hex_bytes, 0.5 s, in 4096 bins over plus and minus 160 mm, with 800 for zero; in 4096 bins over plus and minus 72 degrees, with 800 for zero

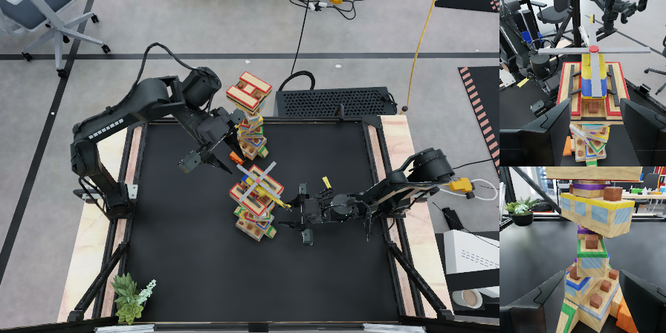R 98 905 244, -98 18 0, 0 0 100, 46. L -38 625 291, 66 49 -56, -65 -1 -76, 42. Camera 1010, 0 91 41, 100 0 0

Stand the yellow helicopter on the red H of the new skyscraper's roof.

8008008008008008006CC7FD80478D80080080075E
